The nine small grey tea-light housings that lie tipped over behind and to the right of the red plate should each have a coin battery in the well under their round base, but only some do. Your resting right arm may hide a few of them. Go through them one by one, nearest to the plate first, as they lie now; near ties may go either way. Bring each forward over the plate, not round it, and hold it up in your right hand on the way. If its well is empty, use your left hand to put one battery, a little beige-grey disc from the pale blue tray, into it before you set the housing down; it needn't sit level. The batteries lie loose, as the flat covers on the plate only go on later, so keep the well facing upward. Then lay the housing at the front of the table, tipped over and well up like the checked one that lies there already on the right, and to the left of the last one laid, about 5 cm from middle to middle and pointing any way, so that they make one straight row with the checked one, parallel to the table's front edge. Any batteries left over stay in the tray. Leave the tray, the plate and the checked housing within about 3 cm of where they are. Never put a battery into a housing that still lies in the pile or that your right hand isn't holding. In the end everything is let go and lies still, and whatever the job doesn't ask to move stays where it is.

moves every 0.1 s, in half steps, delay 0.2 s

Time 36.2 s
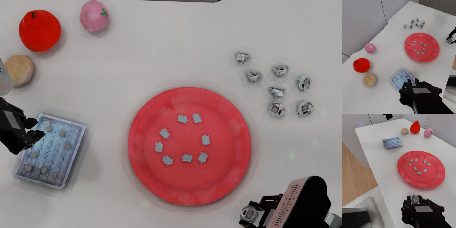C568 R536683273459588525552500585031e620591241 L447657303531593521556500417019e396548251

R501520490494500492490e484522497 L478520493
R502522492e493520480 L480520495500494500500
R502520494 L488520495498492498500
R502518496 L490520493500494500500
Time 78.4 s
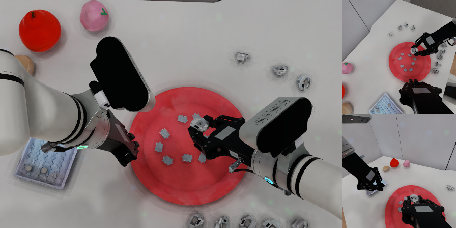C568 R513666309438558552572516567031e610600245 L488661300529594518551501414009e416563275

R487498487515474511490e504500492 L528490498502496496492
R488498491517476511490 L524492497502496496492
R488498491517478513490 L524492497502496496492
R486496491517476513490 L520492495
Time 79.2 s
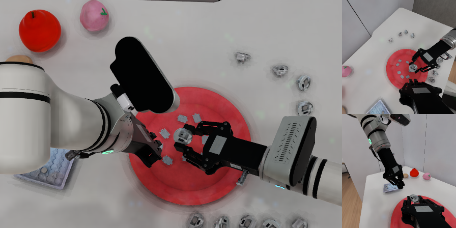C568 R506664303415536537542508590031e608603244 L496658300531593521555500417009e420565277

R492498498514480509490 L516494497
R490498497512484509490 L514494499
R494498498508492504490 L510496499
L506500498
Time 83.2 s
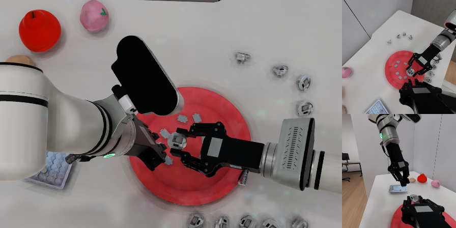C568 R503665300409531528529500596031e605605245 L494656297531593521555500416015e417563275

R499508478497500484490 L450518497
R499508474495500484490 L448516497498496502500
R502516472493502478490 L440520495
R497508476497498484490 L446520495
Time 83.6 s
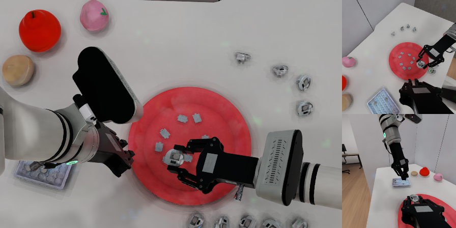C568 R503668295414543527530500595031e609600246 L484659296529593520556500417015e410563270

R499508478497500484490 L448518495498496504505
R501516474493502478490 L440520495498498504505
R495510474495500484490 L448518497
R497510478495500482490 L448518497
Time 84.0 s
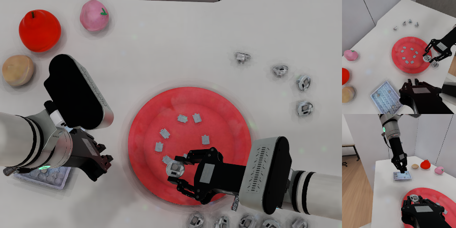C568 R503671289422558526532500595031e610594254 L472663295527594519556500417019e404561263

R500518470491502475490 L442522495498498502500
R497508478497498484490 L450518495496496504500
R495510478497498486490 L460514498e485502477
R500520470493502478490 L454516495498498502500e483502473
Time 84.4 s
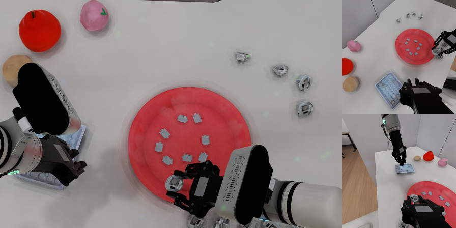C568 R503673285430567524532500595031e606588264 L462667294526595518557500418019e400559259

R494520464491500473490 L440524491496494504500
R492520464491500473490e438498535 L448522493498496504500
R494522468491500473490e436506529 L454522495
R492522468491500475490 L458522496498496504500
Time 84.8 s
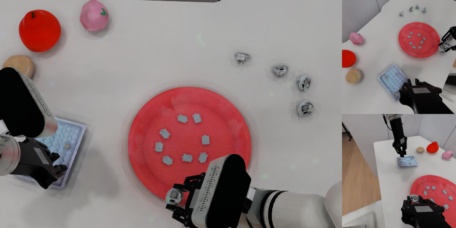C568 R504678279445581521534499594031e595585273 L452671293524596517559500419019e397559255

R493522476493502476490 L464522496498496504500
R495524482493502474490 L468522496498498504500
R495522488493500476490 L474522497
R494520492495500480490e456524494 L480522497496498502500
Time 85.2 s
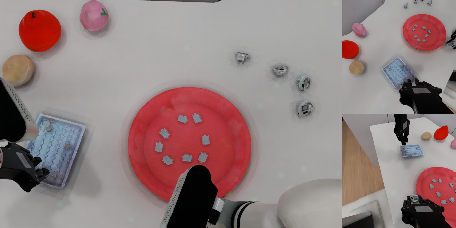C568 R503683273461591516536499593031e582586277 L444675292520597516560501420019e397559253

R496520496499500490490e491544477 L484522495
R498522492 L488520497498498502500
R502522496 L492520498498498502500
R500520498e511536477 L492520496498498504500
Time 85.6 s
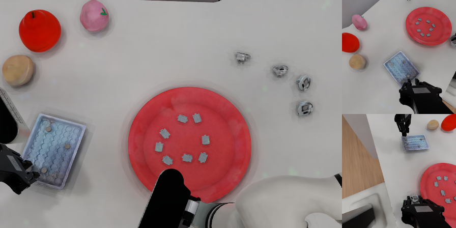C568 R502687271469594514535498594031e576589276 L440679292519597515561500421019e397561253

R500518498e516540471 L494520496
R500516496 L496518498498500502500
R502510498 L498512498
R502508500 L502512498
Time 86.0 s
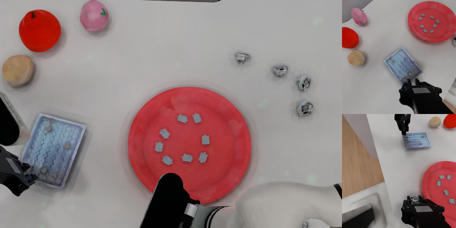C568 R502690271469594514535498594031e577595273 L438682292516598514563501422019e397563253

R502510500e509528476 L502514500
R502508500e512532473 L500514500e500520492
R500506498 L500514498e499520490
R500504500500502500514 L498512492
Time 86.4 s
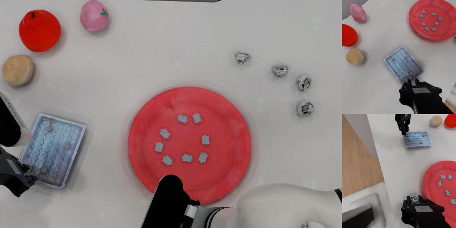C568 R503691271469594514534498594031e578597270 L438684292516598514562501422019e398565253

R500504502500502500510 L500506494
R502502500500500498507e505514486
Re505512488
hold
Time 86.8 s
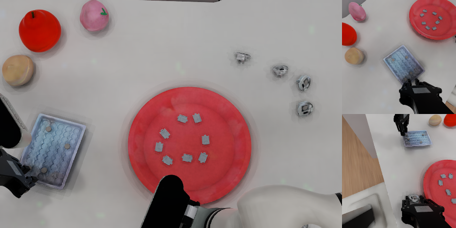C568 R502692271469594514534497594040e579599268 L437685292516598513563500422019e397567252

hold
hold
hold
hold
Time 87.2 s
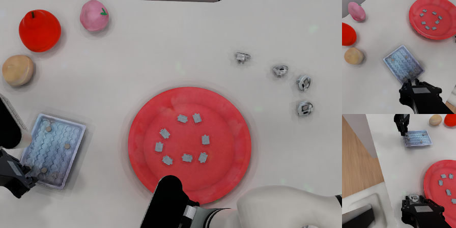C568 R502692271469594514535497594040e579600267 L437686291516598513562500422019e397567252

hold
hold
hold
R504476498
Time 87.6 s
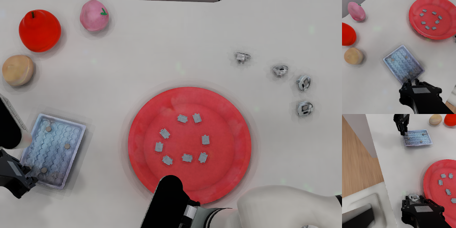C568 R503692271469594514535497594040e580600268 L437686291516598513562500422019e397567252

R510450497
R515438511502506502500
R523442525504512504500
R530458546504516504500e536488498
R533472560504518502500e536490496
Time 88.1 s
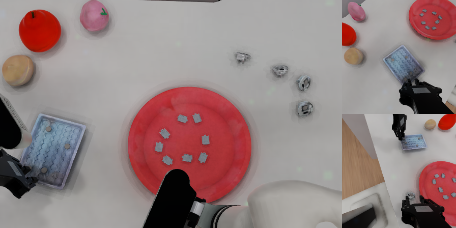C568 R505681273469594516539497592040e583597269 L437686291516598513562500422019e397567252

R529484552504516500500
R525490551504514502500
R527494560504516502500
R529498562504516502500
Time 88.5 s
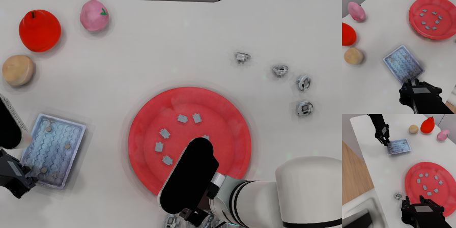C568 R511677283469593522549496587040e589595269 L437686291516598513562500422019e397567252

R529500560504516502500
R531500564504518502500
R527498560504516502500
R527498560502514502500
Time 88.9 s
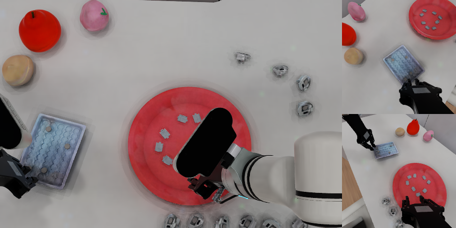C568 R516677296471592528559494580040e593593269 L437686291516598513562500422019e397567252

R529500564502516502500
R529498562504516502500
R527498560504516502500
R528498566504518502500
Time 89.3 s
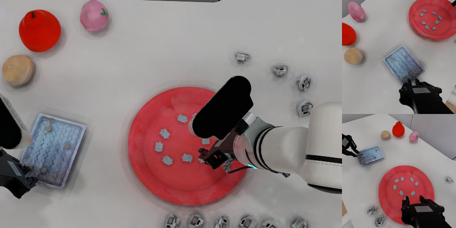C568 R521677308472591532567494574040e595592269 L437686291516598513562500422019e397567252

R525500555504516500500
R523498555506516502500
R525498563506520504500e498490508
R518498543504514502500e498490508
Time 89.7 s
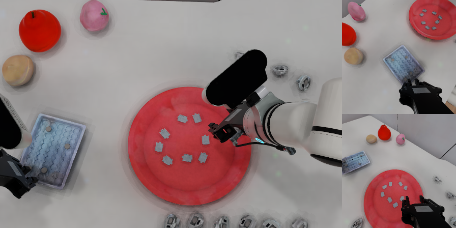C568 R526677319475589538575493565040e596591269 L437686291516598513562500422019e397567252

R520498539504512500500
R521500547504518502500
R523498557506524504500
R517500551506524504500
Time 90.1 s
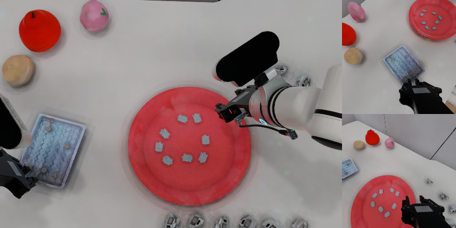C568 R531677329479588543583493555040e595591270 L437686291516598513562500422019e397567252

R516502543504522504500
R514502541504522502500
R514502539506522502500
R510506533506522504500
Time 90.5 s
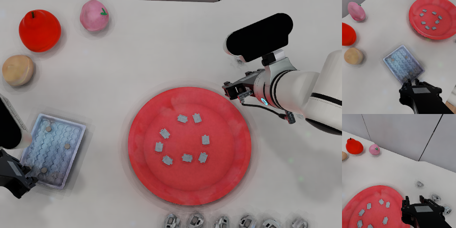C568 R535677338485586549592494539040e592592270 L437686291516598513562500422019e397567252

R510508529504522504500
R509508527504522504500
R507508524506522502500
R505510522506522502500
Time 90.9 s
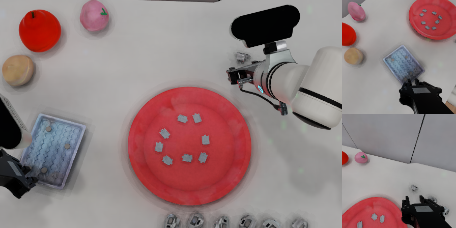C568 R538678345491584554597495524040e587595270 L437686291516598513562500422019e397567252

R501512518504522504500
R501510516504522504500
R501512512504522502500
R499512510504520502500
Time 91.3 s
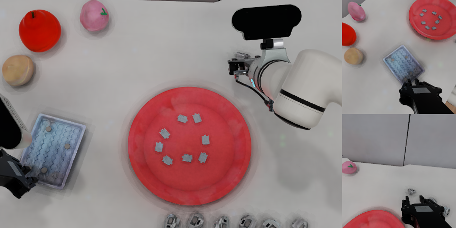C568 R539680349498581558600497507040e581598269 L437686291516598513562500422019e397567252

R498508506504512502500
R498506506504512502500
R500510506504516502500
R498512506502510502500
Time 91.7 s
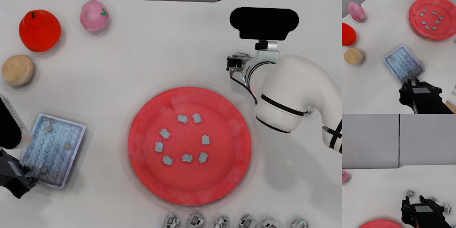C568 R540682351504580560600499495040e576600269 L437686291516598513562500422019e397567252

R498510504e487492509
R500504504e495490510
R502498506
R500498504
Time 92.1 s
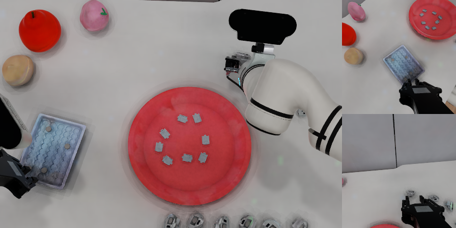C568 R540684351506580560600500490040e573600269 L437686291516598513562500422019e397567252

hold
hold
hold
R500502504 L508502506
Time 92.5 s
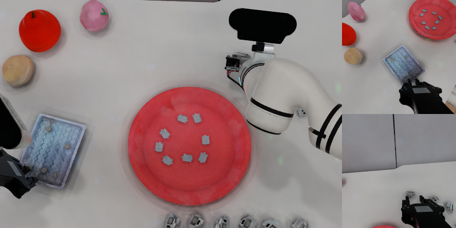C568 R540684352506579560600500490040e573599270 L437686291516598513562500422019e398567253

R500506508 L515506513
R500510508 L521506517
R500510508 L523506517
R500510508 L521506515
R500510508 L519506515
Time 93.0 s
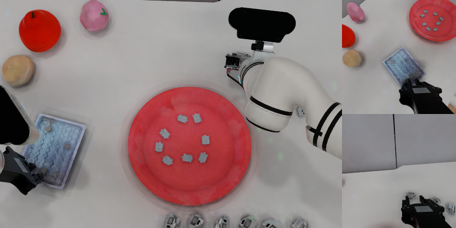C568 R540686353506579561600500490040e571599270 L440687294516598513563500422019e399569255

R498510508 L515508513
R498510508500498500500e489488509 L513510511
R498508508e489488509 L510508505
R503506512 L504506502
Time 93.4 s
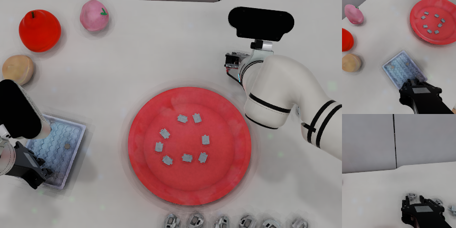C568 R539688355505580560600501490040e569599270 L443689296516598513562500422019e401571257

R503508510 L502504502
R500512506 L502504502
R500510508
R500512508 L502502502
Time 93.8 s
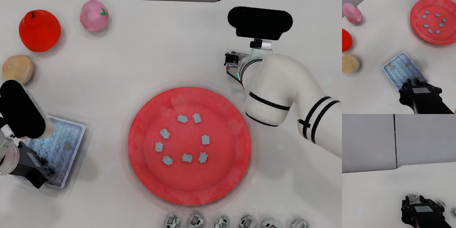C568 R540690357506579561600500491040e566597271 L444690296516598513563500422019e402573257

R498510508
R498510506 L502502502
R498506502500500500478 L502502502500500500481
R498502500500500500478 L502502502500500500481
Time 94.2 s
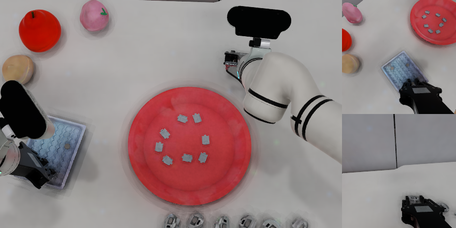C568 R540692359506579561600500491040e562597271 L444690296516598513563500422019e402573257

R498500500500500500486 L500500500500500500491
R500500500500500500488 L500500500500500500492
R500500500500500500488 L500500500500500500492
R498500500500498500488 L500500500500500500492
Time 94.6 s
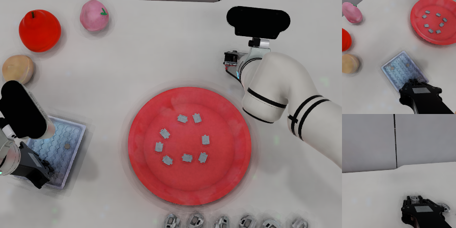C568 R540692359506579561600499491031e561597271 L444691296516598513563500422009e402573257

R496480496 L502478502
R496458494 L506454502
R496454494504498500490 L519442513502500500492
R494460492506496500490 L533444516502502498492
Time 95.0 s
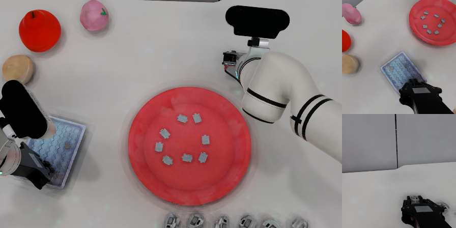C568 R539688358505579561600500492031e565597271 L445687296517598513562500422009e402571258

R495472488506496500490 L533454516
R495474488508494500490 L537462518
R493476482512490501490 L549462519502500500492
R491478481512490501490 L557464521
